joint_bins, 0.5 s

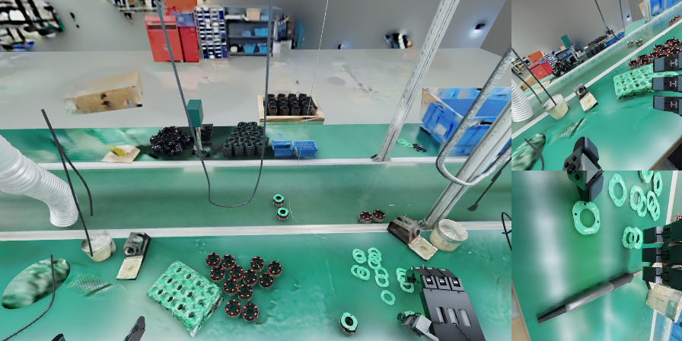R joints 68 -51 -127 -68 79 -80 -40, 325 -469 26, 17 -8 -98, -67 72 -18, 97, tips -114 -48 141, -146 -156 135, -122 -179 135, -95 -196 128. L joints -9 -65 -158 134 -116 -81 -17, 218 409 141, 89 29 -35, 30 -95 -3, 114, tips -111 41 144, -161 174 130, -136 197 130, -109 215 122. Torso joints 27. Base. Camera 41 2 816, 75 0 -66, 0 -100 0

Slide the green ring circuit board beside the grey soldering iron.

135 112 143 124 141 127 102 215 128 128 128 128 128 128 128 128 128 128 128 128 128 128 128 128 128 128 128 255 128 128 128 128 128 128 128 128 128 128 128 128 128 128 128 128
